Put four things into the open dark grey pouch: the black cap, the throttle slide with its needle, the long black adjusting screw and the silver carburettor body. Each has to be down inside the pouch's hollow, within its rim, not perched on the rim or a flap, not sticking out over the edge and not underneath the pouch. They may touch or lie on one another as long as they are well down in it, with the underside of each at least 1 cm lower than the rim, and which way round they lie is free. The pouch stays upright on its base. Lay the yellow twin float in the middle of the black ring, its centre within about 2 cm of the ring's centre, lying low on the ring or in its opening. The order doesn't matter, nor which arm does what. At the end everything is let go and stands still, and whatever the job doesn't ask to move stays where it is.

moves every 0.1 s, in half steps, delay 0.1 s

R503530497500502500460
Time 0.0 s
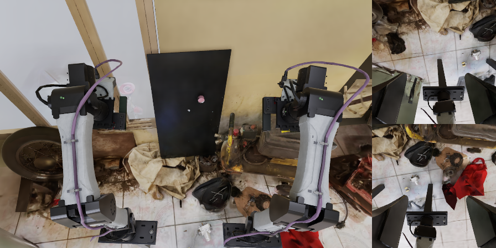C556 R575653353503587550600500495087 L438653357502589546600500496087

R506560494502502499460
R510570491504504499475
R513560496512504498500
R518552505520506496500
R516562505520504496500
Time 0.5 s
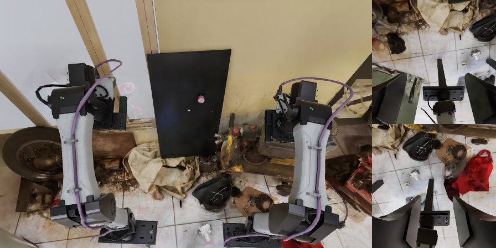C556 R576667350502590544600501493047 L438653357502589546600500496087

R512538511518502496500
R513538513518502496500
R515544514520502496500
R516564503516504497500
R513540506516502497500
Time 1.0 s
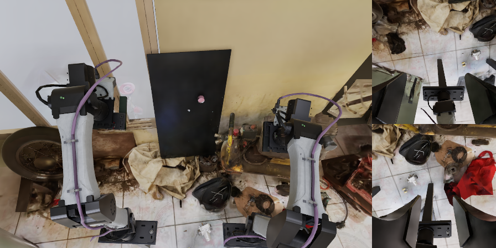C556 R578684347504589546599501489047 L438653357502589546600500496087

R513538513518500496500
R513544513520500496500
R512564505516500497500
R509542508514500498500
R511540515516500497500
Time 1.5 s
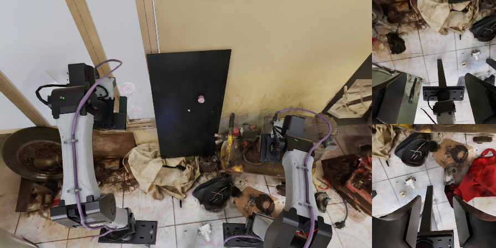C556 R579698345506589546599500487047 L438653357502589546600500496087

R514544517520500498500
R515566508516500499500
R509542510514500498500
R510538518518498496500
R513546521520498496500
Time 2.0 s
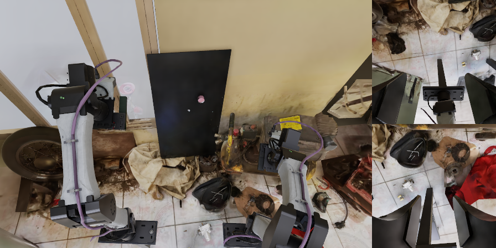C556 R581709344508588548599500484047 L438653357502589546600500496087

R514570510516500497500
R512548511514500498500
R512548519514500498500
R516554522516500499500
R517576513515500500500
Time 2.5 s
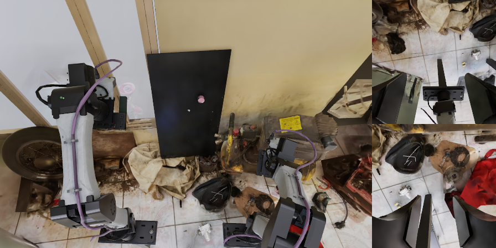C556 R583723343510586551598499481047 L438653357502589546600500496087

R513552513513498500500
R514546523516498497500
R518548530520498496500
R519572519516500497500
R513552515512498498500
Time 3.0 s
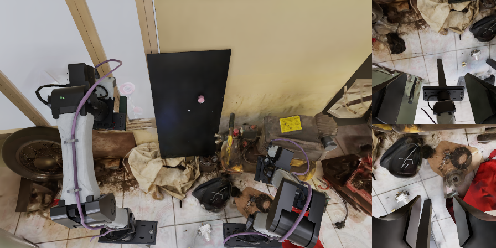C556 R585736341510586551598500479047 L438653357502589546600500496087

R519544525517498494500
R523546532521498493500
R522570522518500496500
R516548516514500498500
R520540529519498494500
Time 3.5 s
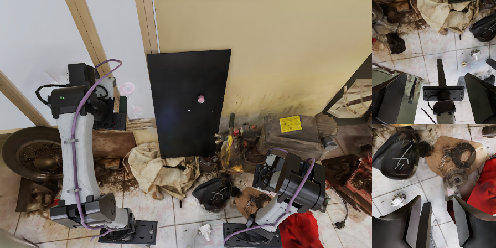C556 R587754339511587548597501476047 L438653357502589546600500496087

R527542538523498493500
R525566526517500494500
R520544523515500495500
R527536538521498493500
R534540548524500490500
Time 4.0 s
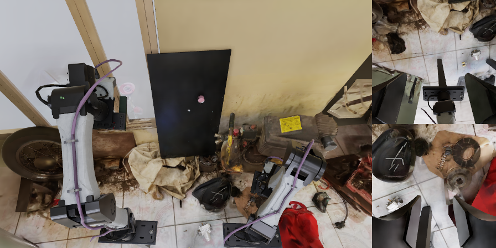C556 R588765338512586550597501474047 L438653357502589546600500496087

R536564539521500493500
R525542532517498494500
R529538537518498492500
R532542540520498491500
R531568532517500494500
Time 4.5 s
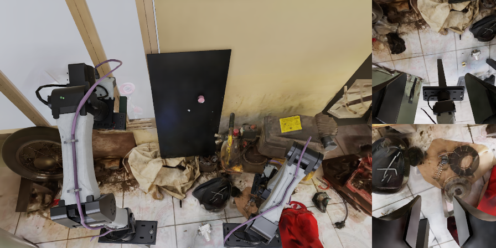C556 R593779342516583554596500472047 L438653357502589546600500496087

R521548519511500496500
R520544523513500496500
R524550528515498495500
R523574520511500496500
R514552512510500499500
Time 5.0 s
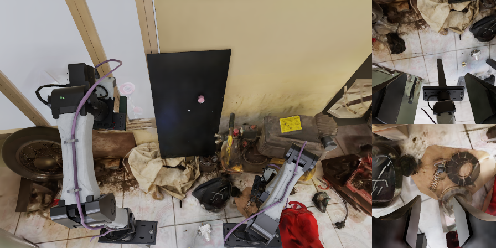C556 R596791343518581556595500469047 L438653357502589546600500496087

R513550513510498499500
R516554518511498496500
R517578513508498499500
R509554510506498500500
R507552508506498500500
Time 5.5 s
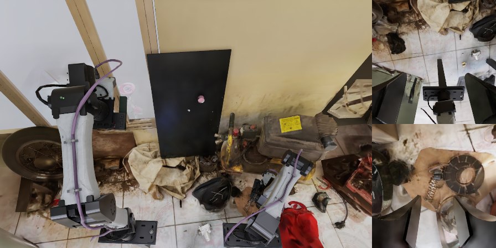C556 R600806344521579557594500467047 L438653357502589546600500496087

R505560509506498500500
R504576505
R503558503
R501546502
R496542501
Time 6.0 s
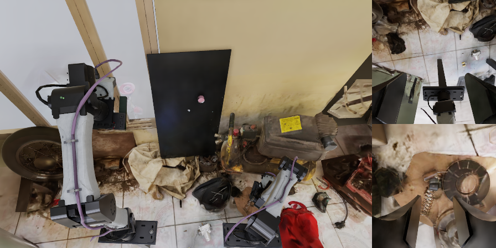C556 R602817346522578559594499466047 L438653357502589546600500496087

R490546495
R489542493
R489536491
R488530489499496504500
R486530488497496505500
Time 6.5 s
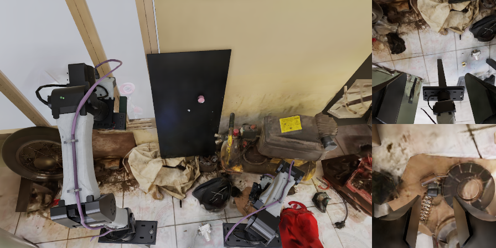C556 R603824347523576560594499466047 L438653357502589546600500496087

R486528488497496505500
R486528490497496505500
R486528490497496505500
R486522488498496507500
R483518487496496508500
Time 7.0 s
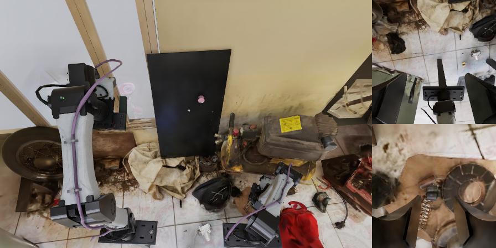C556 R604828347524576561594498465047 L438653357502589546600500496087

R483514487496496508500
R484512488496496506500
R486512488497496505500
R486510488497496505500
R486510490497496505500
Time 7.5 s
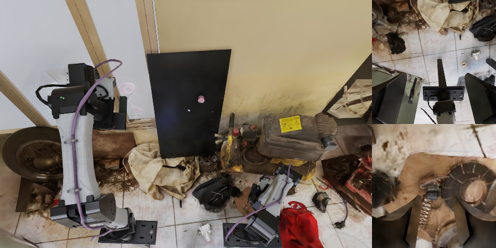C556 R603828346523576560594499466047 L438653357502589546600500496087

R489506493
R494504496
hold
hold
hold
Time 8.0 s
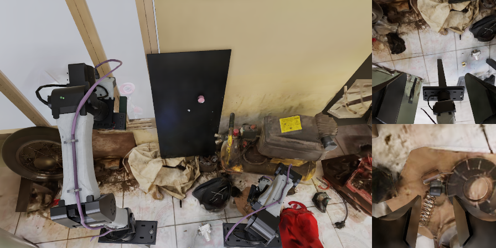C556 R601829345520578560594500467047 L438653357502589546600500496087

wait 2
R501504504500502500500
R502510506500506500500
R502514508500508500500
R502518506498508501500
R503518503498512501500
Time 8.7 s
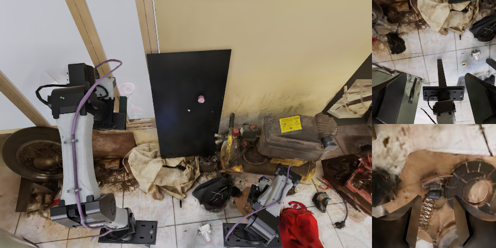C556 R602831346521577561594500467047 L438653357502589546600500496087

R501518502498512501500
R500518500498512501500
R499518498496510501500
R501520497496510501500
R501518497496508499500
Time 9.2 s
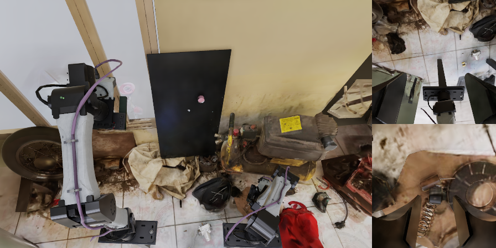C556 R602834347521577561594502465047 L438653357502589546600500496087

R501520496497508499500
R500520494496508499500
R501518496497508499500
R501512497497508499500
R502506499497508499500
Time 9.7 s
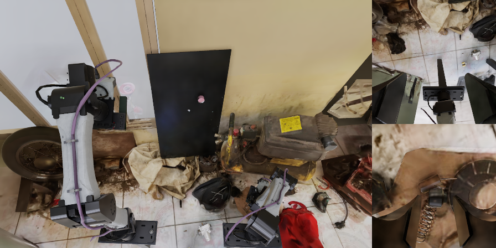C556 R602838347521577560594502465047 L438653357502589546600500496087

R502502499497508499500
R504500501497508499500
R504500501497508499500
R504500501497508499500
R504500501497506499500
R505498503
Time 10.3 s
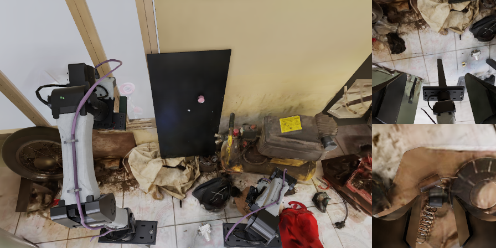C556 R602839346522578559593501463047 L438653357502589546600500496087

R505498503
R504496505
R504496505
R504496505
R504496505
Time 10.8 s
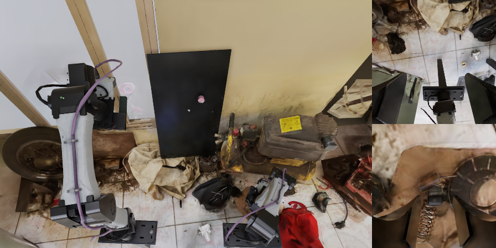C556 R602839346523578558592501462047 L438653357502589546600500496087

R504496505
R504496505
R502496506
R504496505
R504496505
R502496506
R504496505
R504496505
R504496505
R504498505
R504498505
R503498503
R503498503502500499460
R503498503502500499460
R503498501502500499471
R503498501502500499475
R501498502502500499475
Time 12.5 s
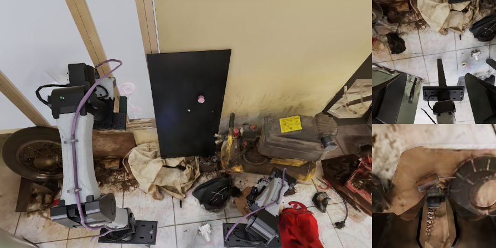C556 R602839346524578558592501462026 L438653357502589546600500496087

R501498502502500499475
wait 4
R506486511
R512474517
R511448515
R500428500
R486406483
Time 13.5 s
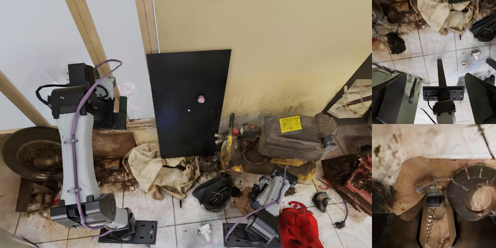C556 R604834349524577559592500462026 L438653357502589546600500496087

R482390476
R472378479501498497490
R467372488
R449406498503498497490
R432442503
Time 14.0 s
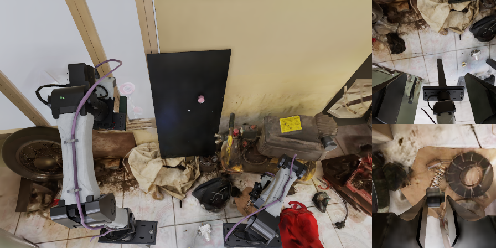C556 R597809344521579558593501464026 L438653357502589546600500496087

R422470500497504499490
R418490495496508501490
R422502494496512499490
R428510498497514499490
R454512488497516499490
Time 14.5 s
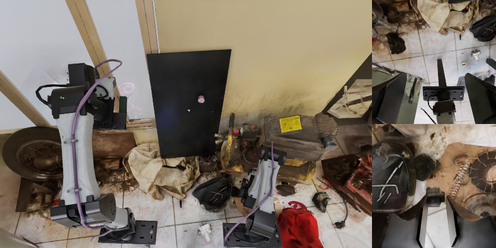C556 R578806348517579559596501471026 L438653357502589546600500496087

R453520477496516499490
R447526473494516500490
R430532472494514500490
R447530471494512500490
R455534466493516498490
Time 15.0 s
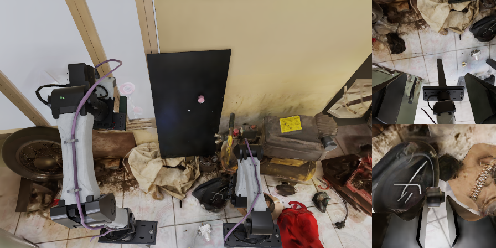C556 R565806350515578561596502473026 L438653357502589546600500496087

R455538460491518497490
R442544456490516495490
R457540453487514494490
R469542451489516493490
R474546452491518490490
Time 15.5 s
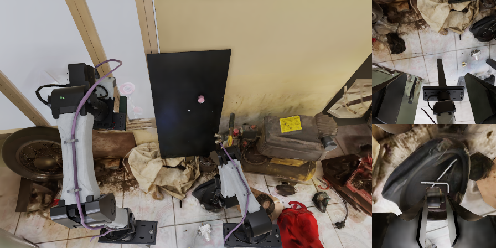C556 R549809352513576564596505474026 L438653357502589546600500496087

R461550456492516488490
R476544453490514489490
R500564454487516487490
R521584455487518485490
R521600455487516485490
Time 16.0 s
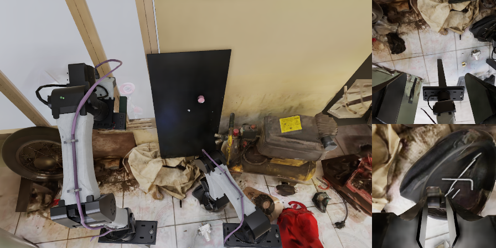C556 R536814353513575565596507473026 L438653357502589546600500496087

R523580453487512485490
R533570452487510485490
R540566454489510485490
R545570452488508483490
R542564453489508485490
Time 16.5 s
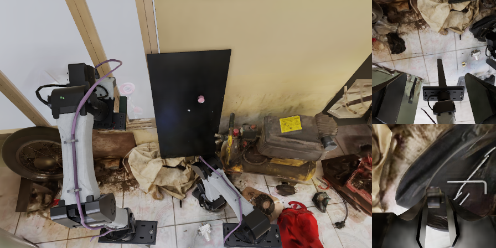C556 R534826353515575564595507470026 L438653357502589546600500496087

R540554455489506485490
R538548456489506487490
R540544455489506487490
R540544454489506485490
R542546453489506485490
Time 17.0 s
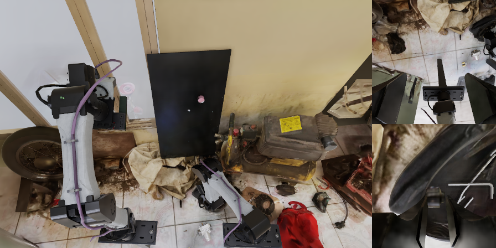C556 R534831354515575564595506469026 L438653357502589546600500496087

R540546454489506485490
R541540451489506485490
R543532450489506485490
R541528451489506487490
R542526453489506487490
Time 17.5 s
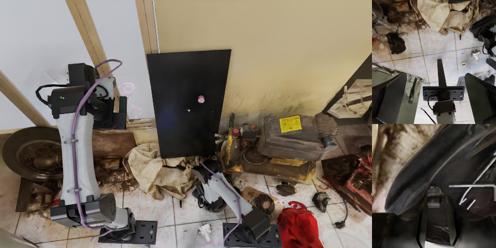C556 R534833354516575564595506469026 L438653357502589546600500496087

R542526453489506487490
R542526453489506487490
R536524457490506489490
R523514474493504492490
R508504491
hold
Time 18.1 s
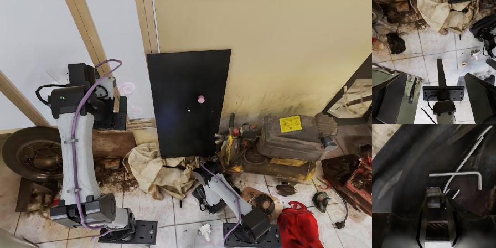C556 R539837347522578559594499467026 L438653357502589546600500496087

R497498505
R497498505
R497498505
R497498505
R497498505
R497498505
R497498503
R497498503
R497498503
R497498503
R497498503
R497498503
R497498503
R499498503
hold
R497498503
R497498505503500501514
R497498505503500501512
R497498503501500502511
